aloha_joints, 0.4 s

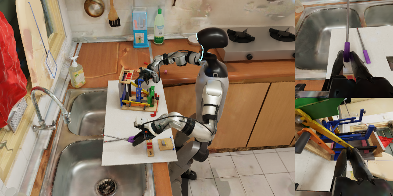R joints -63 -46 72 60 -23 -67 -23, 384 -70 91, 45 89 -8, 20 -1 98, 8. L joints -6 58 21 -12 -81 66 29, 313 326 70, 74 18 -65, 20 -98 -4, 13. Camera 143 1033 919, 12 -76 -64, -99 -16 0
[-0.097, 1.013, 0.362, -0.215, -1.420, 1.161, 0.514, 0.17, -1.105, -0.807, 1.254, 1.055, -0.396, -1.163, -0.400, 0.11]

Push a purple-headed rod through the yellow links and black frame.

[-0.025, 1.094, 0.235, -0.217, -0.975, 0.824, 0.144, 0.00, -1.105, -0.807, 1.254, 1.055, -0.396, -1.163, -0.400, 0.00]
